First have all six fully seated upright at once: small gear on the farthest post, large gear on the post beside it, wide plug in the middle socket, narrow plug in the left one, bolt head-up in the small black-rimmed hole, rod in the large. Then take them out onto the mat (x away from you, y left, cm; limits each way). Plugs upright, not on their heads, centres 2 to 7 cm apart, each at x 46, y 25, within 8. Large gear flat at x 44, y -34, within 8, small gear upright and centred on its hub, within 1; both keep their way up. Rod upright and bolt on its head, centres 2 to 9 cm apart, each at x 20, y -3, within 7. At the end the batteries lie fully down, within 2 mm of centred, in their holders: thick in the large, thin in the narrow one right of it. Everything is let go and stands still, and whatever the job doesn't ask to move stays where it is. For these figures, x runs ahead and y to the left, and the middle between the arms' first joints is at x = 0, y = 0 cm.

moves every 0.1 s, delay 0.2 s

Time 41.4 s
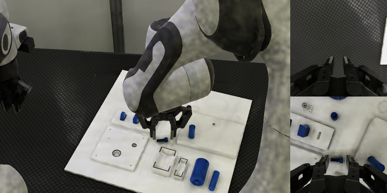C545 R511723437500600499600500502037e541575365 L420701441499600500594501466020e425565350

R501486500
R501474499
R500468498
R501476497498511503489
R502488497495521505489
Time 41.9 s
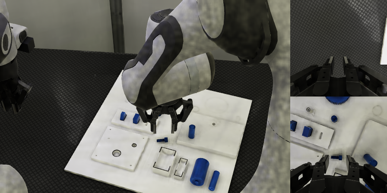C545 R511714438501600500600499501037e541573361 L420701441499600500594501466020e425565350

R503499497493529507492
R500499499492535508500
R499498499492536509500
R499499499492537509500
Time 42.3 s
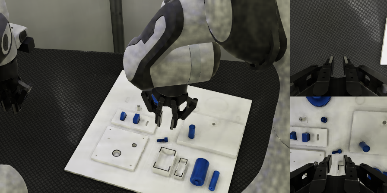C545 R512711437490599493591506459026e543571357 L420701441499600500594501466020e425565350

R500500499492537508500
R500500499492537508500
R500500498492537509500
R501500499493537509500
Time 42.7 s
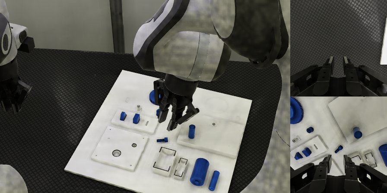C545 R512711437474596491554507416026e544571357 L420701441499600500594501466020e425565350

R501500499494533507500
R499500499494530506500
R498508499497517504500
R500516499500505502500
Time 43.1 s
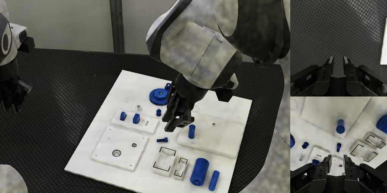C545 R513711436461592498505500400026e545571358 L420701441499600500594501466020e425565350

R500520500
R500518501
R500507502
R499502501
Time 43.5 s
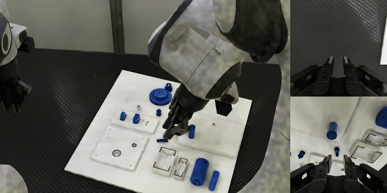C545 R513718436460591499500499400026e545573361 L420701441499600500594501466020e425565350

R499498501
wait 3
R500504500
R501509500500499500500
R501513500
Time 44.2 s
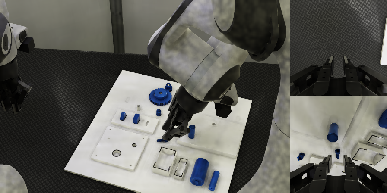C545 R513719436459591499500500400026e545574363 L420701441499600500594501466020e425565350

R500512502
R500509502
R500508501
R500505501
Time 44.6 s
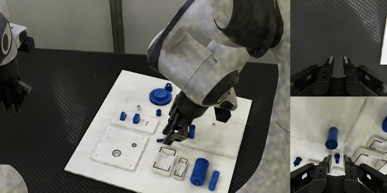C545 R513723436460591499501499400026e546576366 L420701441499600500594501466020e425565350

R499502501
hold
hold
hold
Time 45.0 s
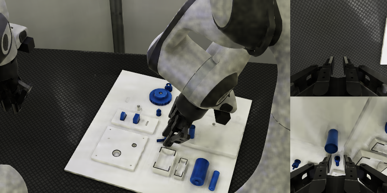C545 R513724436459591499501499400026e546576368 L420701441499600500594501466020e425565350

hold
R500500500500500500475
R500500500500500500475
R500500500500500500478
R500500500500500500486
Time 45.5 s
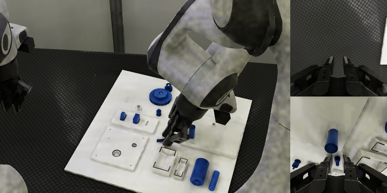C545 R513724436459591499501499400014e546576368 L420701441499600500594501466020e425565350

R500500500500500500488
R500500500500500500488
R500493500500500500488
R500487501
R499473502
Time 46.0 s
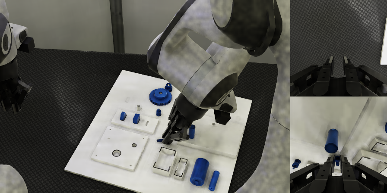C545 R513724436459591499501500400012e546575366 L420701441499600500594501466020e425565350

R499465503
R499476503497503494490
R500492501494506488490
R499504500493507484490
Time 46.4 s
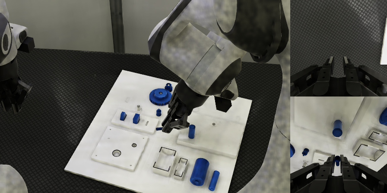C545 R513712438461592499499499400012e545572360 L420701441499600500594501466020e425565350

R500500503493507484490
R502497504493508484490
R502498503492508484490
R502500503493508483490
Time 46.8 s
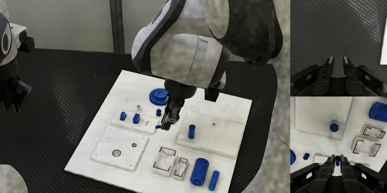C545 R512713438482598492487490401012e542572359 L420701441499600500594501466020e425565350

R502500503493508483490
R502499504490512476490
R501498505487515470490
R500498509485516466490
